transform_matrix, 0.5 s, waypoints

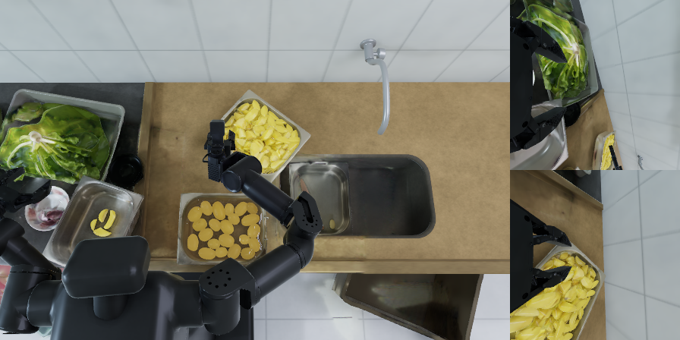R 564 -176 333, 71 2 -71, -1 -100 -4, 51. L 385 435 419, 76 -32 -57, -41 -91 -4, 103. Camera 89 -307 1548, 26 0 -96, 0 -100 0
right matrix: 0.707 -0.014 0.707 0.564 -0.036 -0.999 0.016 -0.176 0.706 -0.037 -0.707 0.333; gripper: 0.051
left matrix: 0.506 -0.409 0.759 0.385 -0.261 -0.912 -0.317 0.435 0.822 -0.037 -0.568 0.419; gripper: 0.103

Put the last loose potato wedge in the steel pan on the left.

right matrix: 0.711 -0.163 0.685 0.568 -0.114 -0.987 -0.116 -0.244 0.694 0.004 -0.720 0.329; gripper: 0.049
